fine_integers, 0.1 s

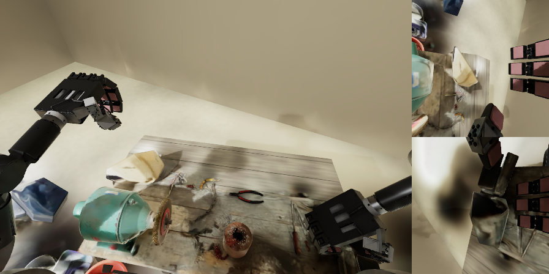R 292 -451 202, -75 -9 -66, 65 15 -75, 75, tips -30 89 164, -9 167 191, -14 189 166, -9 210 139. L 603 298 439, 43 -84 -33, -82 -51 25, 65, tips -26 -97 159, -18 -165 176, -26 -185 150, -24 -204 122. Base. Camera 109 1 844, 71 0 -71, 0 -100 0
29228,-45122,20177,-15491,-18800,7944,7479,-3043,8887,16368,-864,16702,19126,-1383,18908,16572,-924,21007,13854,60282,29772,43946,19133,-8470,11562,6478,-2562,-9672,15896,-1802,-16482,17569,-2604,-18529,15008,-2446,-20406,12194,0,0,0

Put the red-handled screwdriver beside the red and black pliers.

29221,-45152,20404,-15491,-18800,7944,5215,-2737,9060,16203,-2515,14512,17193,-3217,16776,14861,-2787,18777,12215,60285,29770,43945,19134,-8461,11573,6410,-2593,-9667,15891,-1816,-16473,17563,-2616,-18520,15002,-2452,-20393,12185,0,0,-4
